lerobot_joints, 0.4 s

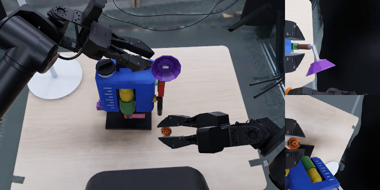R joints 7 -64 0 -154 -14 35 49, 337 -75 217, 30 70 -64, 88 5 47, 25. L joints -70 31 -49 -88 37 41 -67, 506 -41 313, -6 -87 -49, -100 7 0, 29. Camera 19 0 906, 54 -3 -84, -5 -100 0
{"right_j1.pos": 7.0, "right_j2.pos": -64.1, "right_j3.pos": -0.3, "right_j4.pos": -154.1, "right_j5.pos": -14.5, "right_j6.pos": 35.4, "right_j7.pos": 49.3, "right_grip.pos": 24, "left_j1.pos": -70.1, "left_j2.pos": 31.3, "left_j3.pos": -49.1, "left_j4.pos": -87.6, "left_j5.pos": 36.5, "left_j6.pos": 40.7, "left_j7.pos": -67.1, "left_grip.pos": 27}

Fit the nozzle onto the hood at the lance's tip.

{"right_j1.pos": 9.9, "right_j2.pos": -63.8, "right_j3.pos": -9.6, "right_j4.pos": -163.1, "right_j5.pos": -8.6, "right_j6.pos": 37.0, "right_j7.pos": 43.5, "right_grip.pos": 0, "left_j1.pos": -70.1, "left_j2.pos": 31.3, "left_j3.pos": -49.1, "left_j4.pos": -87.6, "left_j5.pos": 36.5, "left_j6.pos": 40.7, "left_j7.pos": -67.1, "left_grip.pos": 28}
